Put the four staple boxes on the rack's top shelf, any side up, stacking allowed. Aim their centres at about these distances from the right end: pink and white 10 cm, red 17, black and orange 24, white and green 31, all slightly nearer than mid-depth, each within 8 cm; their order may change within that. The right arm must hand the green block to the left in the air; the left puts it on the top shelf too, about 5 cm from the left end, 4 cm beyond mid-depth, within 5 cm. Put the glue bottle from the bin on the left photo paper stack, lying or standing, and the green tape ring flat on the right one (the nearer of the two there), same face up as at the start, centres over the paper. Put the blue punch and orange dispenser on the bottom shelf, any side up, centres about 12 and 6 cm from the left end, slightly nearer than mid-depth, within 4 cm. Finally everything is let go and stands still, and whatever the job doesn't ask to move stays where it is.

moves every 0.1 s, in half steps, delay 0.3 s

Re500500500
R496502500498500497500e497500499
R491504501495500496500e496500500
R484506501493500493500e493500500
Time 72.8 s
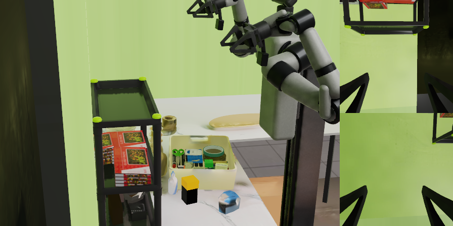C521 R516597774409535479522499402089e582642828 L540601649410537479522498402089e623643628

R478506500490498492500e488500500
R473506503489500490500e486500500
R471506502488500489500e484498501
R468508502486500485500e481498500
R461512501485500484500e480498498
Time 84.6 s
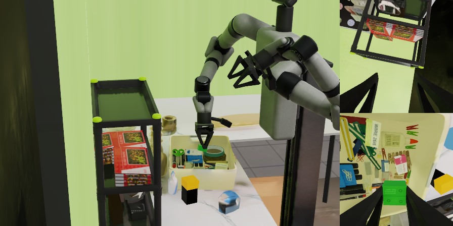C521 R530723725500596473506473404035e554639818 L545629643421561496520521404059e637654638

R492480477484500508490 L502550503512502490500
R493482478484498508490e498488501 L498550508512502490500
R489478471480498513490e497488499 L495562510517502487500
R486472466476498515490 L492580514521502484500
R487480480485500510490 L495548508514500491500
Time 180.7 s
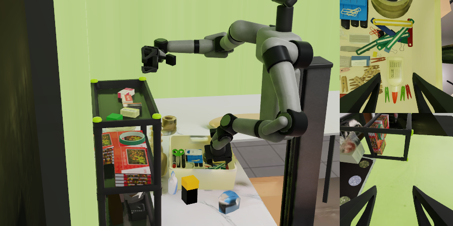C521 R469648765474511404502401488058e556640823 L546739721512587548599487500051e593660638

hold
L500520504
L502538506500502500500
L503544508
L497522507
L495514508
L497516507
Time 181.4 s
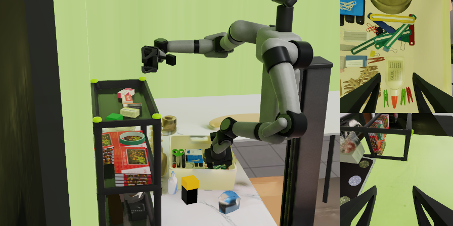C521 R469648765474511404502401488058e556640823 L547744721513587547599486500051e593661639

L500522504
L499518506
L496512505
L497510507
L498510504
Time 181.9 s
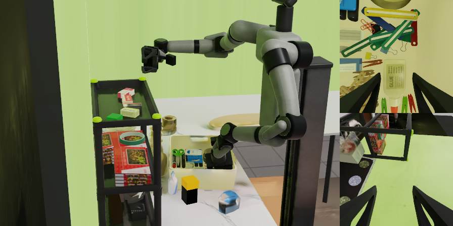C521 R469648765474511404502401488058e556640823 L547749722513587547599486500051e594664641

L498512504
L497510502
L497506502498502501475
L497502502499502503475
L497500502500502500485
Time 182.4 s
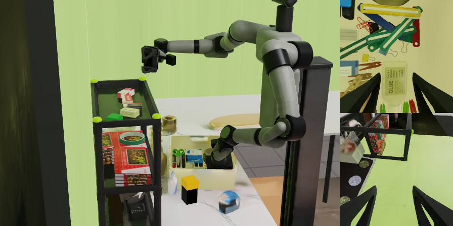C521 R469648765474511404502401488058e556640823 L548752723513587548599486500051e594665643

L497500499500500500487
L498500501500500500488
L500500500500502500488
hold
hold
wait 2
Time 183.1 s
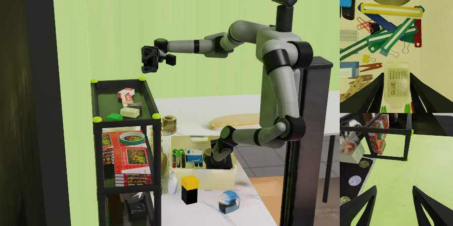C521 R469648765474511404502401488058e556640823 L547752723512587547599486499039e594666643

L498478504
L498456508
L483418513502500506490
L474396514504500510490
L458390498506500513490
L448394486505500516490
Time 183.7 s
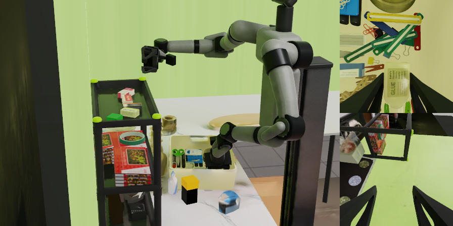C521 R469648765474511404502401488058e556640823 L546747725511587547599488500039e593664642

L438412454506498520490
L429424434505498523490
L443448429503496519490
L458460441505496516490
L463464450507498515490
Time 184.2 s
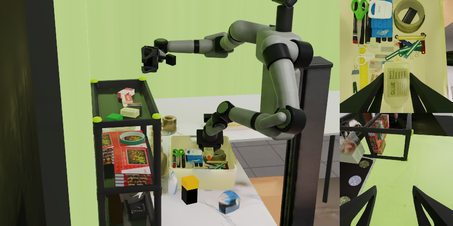C521 R469648765474511404502401488058e556640823 L533723721498586552600503500039e592655635

L474476462504498510490
L476476463504498510490
L469470458506498513490
L458466441504494517490
L473478458502496511490e502460485
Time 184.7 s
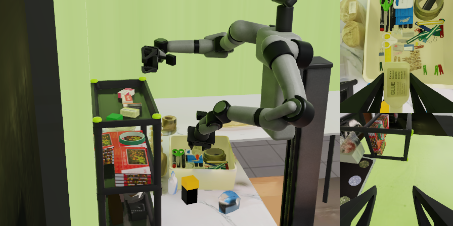C521 R469648765474511404502401488058e556640823 L522715707486583554599516502039e595645628

L478480457504496510490e503460486
L471472450505496511490
L460466438505494516490
L473478453502494511490
L477478456504496510490
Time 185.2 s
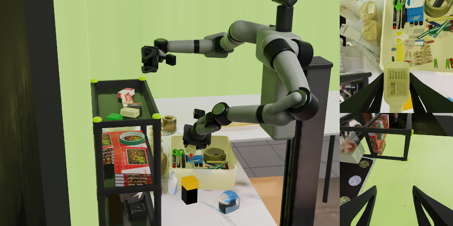C521 R469648765474511404502401488058e556640823 L515709697476579557596526505039e597638624

L472470452506496513490
L463466434504492517490
L477478453504494510490
L478476457504496510490
L473468451506494513490
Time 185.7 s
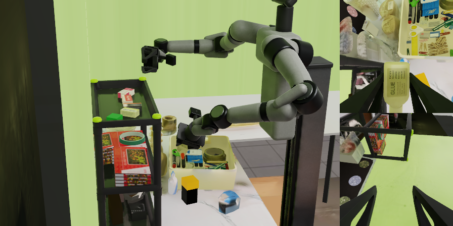C521 R469648765474511404502401488059e556640823 L506702685465573559593537509039e599632622

L466464436505492516490
L478476455504494510490
L480474458504496510490
L476464451506496513490
L467460433504492517490
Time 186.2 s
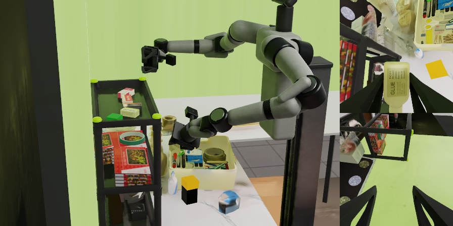C521 R469648765474511404502401488059e556640823 L500695672455567559588546514039e600628621

L480472454503492512490
L481470460505494511490
L478462450506494513490
L472458433505492516490
L481470455505494511490
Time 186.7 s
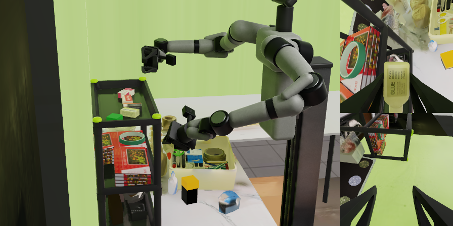C521 R469648765474511404502401488059e556640823 L494688661447560559582554518039e601625620

L480468458506494513490
L477462453507494515490
L471456436506490517490
L482470464505494511490e502516499
L467480471504494510490e493538504
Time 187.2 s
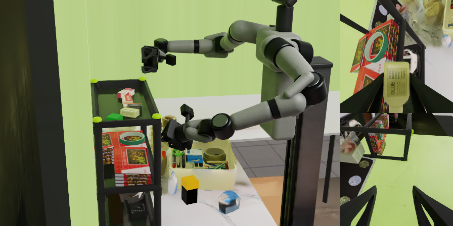C521 R469648765474511404502401488059e556640823 L489681648438553559575562523039e601625620

L457494470505494508490
L461500473506494506490
L463498486
L459494495501498502490
L459488495
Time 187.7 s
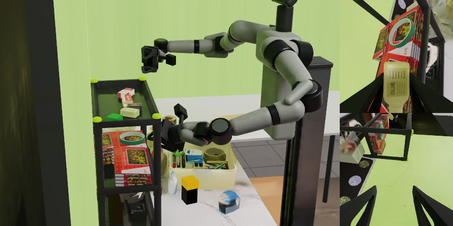C521 R469648765474511404502401488059e556640823 L481676636429544555567568531039e599631621

L469492496
L476496496500498500490
L478494500
L481494500
L483496496500498500490
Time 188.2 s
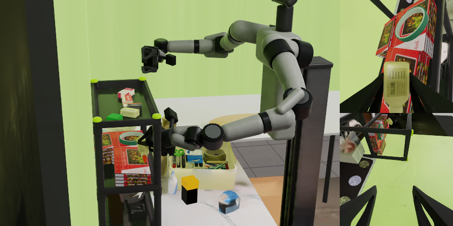C521 R469648765474511404502401488059e556640823 L474677633428544554566568533039e593638624

L485494498
L486494500
L486496497500498500490
L490494499
L493494500500500500515
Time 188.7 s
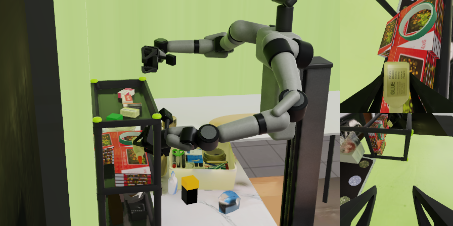C521 R469648765474511404502401488059e556640823 L470677633428544553566568533039e589640625

L497494499500500500515
L497494499500500500512
L498492501
L498494501
L500496500
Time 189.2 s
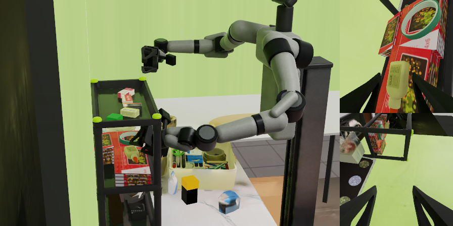C521 R469648765474511404502401488059e556640823 L469678632427544553565567534051e588641626

hold
hold
hold
hold
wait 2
L517496494
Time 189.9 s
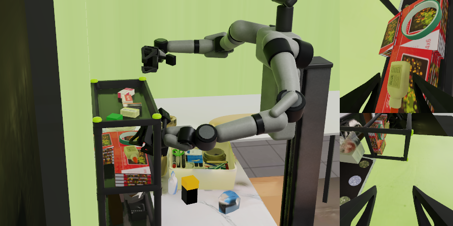C521 R469648765474511404502401488059e556640823 L468677633427544553565568534052e589640625

L537490488497502499500
L552506500489504498500
L560528519483506496500
L559538533483510496500
L559544536477510493537
L554542537471512492537
L540526534478510495524e523476492
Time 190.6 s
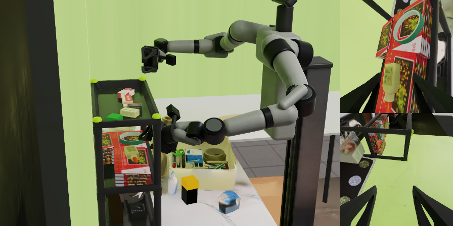C521 R469648765474511404502401488059e556640823 L476675635429547553566569527052e595635622

L537528529478508495505e520480494
L541542535471510492500
L534530531478508495500
L530534528478506495500
L534544531470508493500
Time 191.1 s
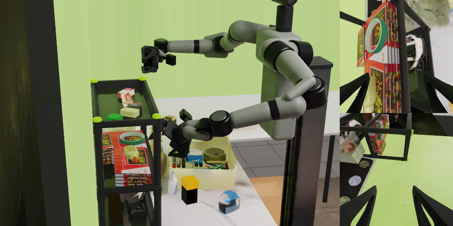C521 R469648765474511404502401488059e556640823 L488684645438563547572569504087e602627620

L530538536480508494500
L529540531479506492500
L535552525469506492500
L533542533479508492500
L534544528480506494500
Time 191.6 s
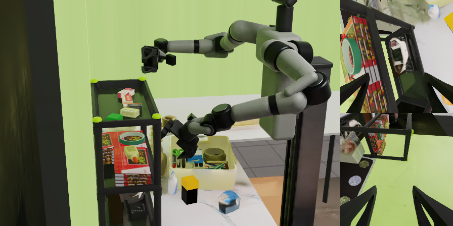C521 R469648765474511404502401488059e556640823 L495692654443574537575565486087e604624619

L537548521470504493500
L536538531480506494500
L542540525480504494500
L545544519471504495500
L544536529480506494500
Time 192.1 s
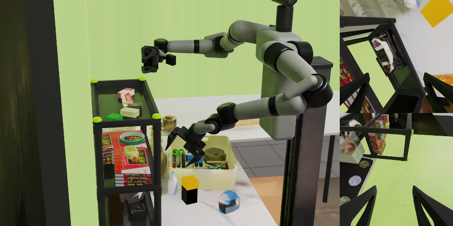C521 R469648765474511404502401488059e556640823 L503702660449584520577555468087e605627620

L548536524481504493500
L553536516472504494500
L550532523478504495500
L558538520480504494500e505510508
L560534516473504496500e505510508
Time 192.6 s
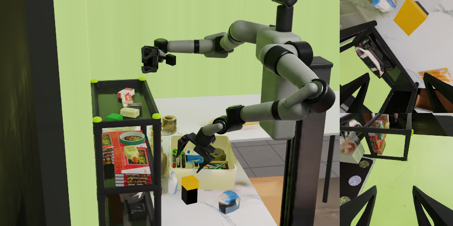C521 R469648765474511404502401488059e556640823 L512710663452588502578543454087e607631621

L551524513476504496500
L545518507477502501500
L562526515476504499500
L572536520479502492500
L568532514478502495500e506520513
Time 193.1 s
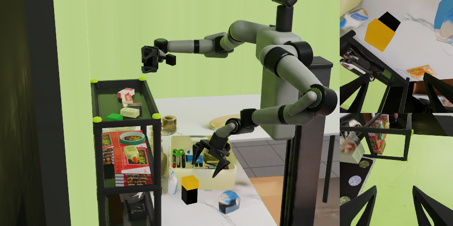C521 R469648765474511404502401488059e556640823 L526718667455588484578529444087e610635622

L564528511477502498500e501516513
L558530501475504497500
L528514499484502501500
L531518504487502499500
L537524502487502499500
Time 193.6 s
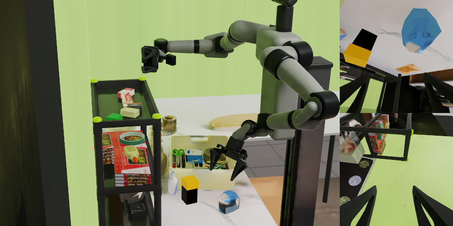C521 R469648765474511404502401488059e556640823 L542724670458585469577515438087e613640625

L538526504489502498500e486510509
L531520504491502496500e480504506
L511508498489502502500
L497500495492500505500
L513510501
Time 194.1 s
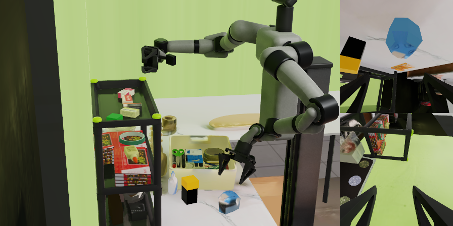C521 R469648765474511404502401488059e556640823 L552729671459581458577506436087e613645627

L515512502494502499500e481500503
L518512503494502499500e477500505
L506506498493504500500
L493500497495502503500
L504506500
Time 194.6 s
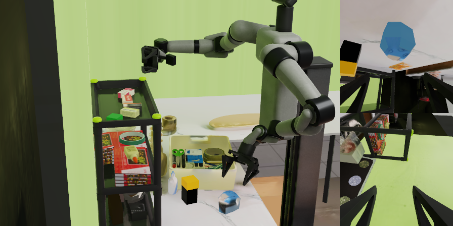C521 R469648765474511404502401488059e556640823 L555731671459579454577503436087e611646628

L504506500
hold
L502502499
L503504498
L503504498
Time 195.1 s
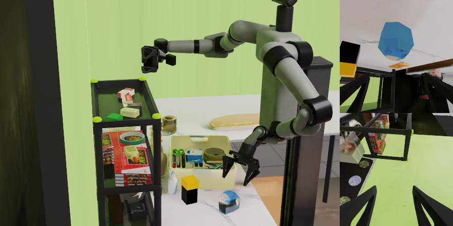C521 R469648765474511404502401488059e556640823 L554731670458577453576502435087e609646629

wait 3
L492528495
L485550491500502500500
L483556492
L491530501
L495526503
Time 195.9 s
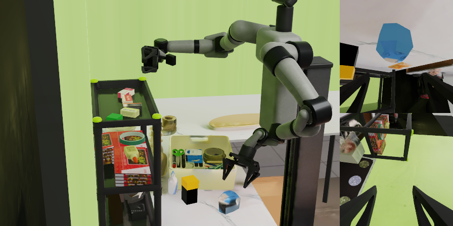C521 R469648765474511404502401488059e556640823 L553734669457576452576501435087e609647629

L493528497
L494532494e481510507
L497526499e480506506
L491516501
L486508500
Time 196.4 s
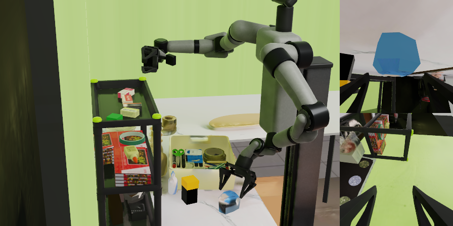C521 R469648765474511404502401488059e556640823 L551743667457577452576501435087e608652631

L492510495
L495512496
L493514497
L494514499
L496508500500500500467e488500503
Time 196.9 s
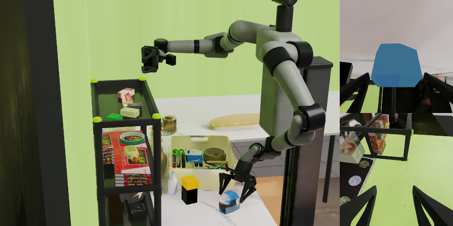C521 R469648765474511404502401488059e556640823 L551746667457577452575501434087e606653632

L502506503502500499467e487498501
L499500503502500499479
L497500499500500500488
L499502503500500500488
L501502502502500499488
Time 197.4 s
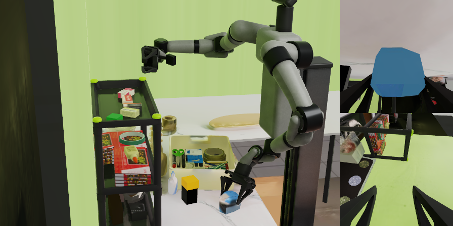C521 R469648765474511404502401488059e556640823 L550748666457577452576501434067e604654633

hold
hold
hold
hold
L497478499
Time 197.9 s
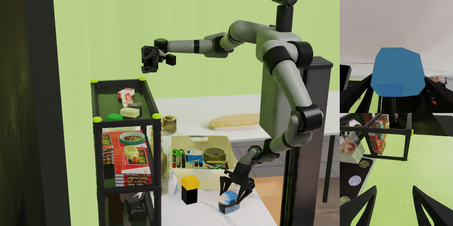C521 R469648765474511404502401488059e556640823 L550749666457577452576501435067e604654633

L493456500
L469434474498508504490
L455428444493514507490
L439446434491516508490
L436468448493514507490
L434478456494514506490
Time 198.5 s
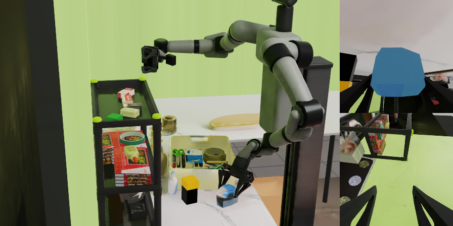C521 R469648765474511404502401488059e556640823 L546740665455577455573503432067e603648630

L456486471496510505490
L450488463494508506490
L445492462495510503490
L433488455493512504490
L446486468494510506490
